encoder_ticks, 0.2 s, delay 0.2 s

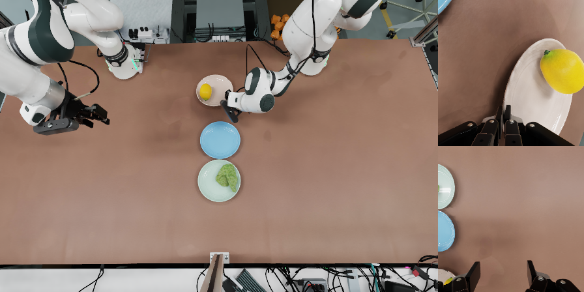R joints 0 -7 7 -116 14 109 -1, 510 -404 349, -2 20 -98, 6 -98 -20, 64. L joints -26 29 -25 -129 -52 142 45, 237 54 28, -48 -44 -76, -56 -51 65, 6. Camera 849 40 1046, -33 -3 -94, 0 100 -3
2046,1972,2125,727,2206,3287,2037,64,1757,2375,1761,579,1458,3663,2559,6

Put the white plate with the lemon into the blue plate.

2117,1986,2177,554,2413,3509,2013,45,1817,2268,1771,543,1382,3662,2477,0
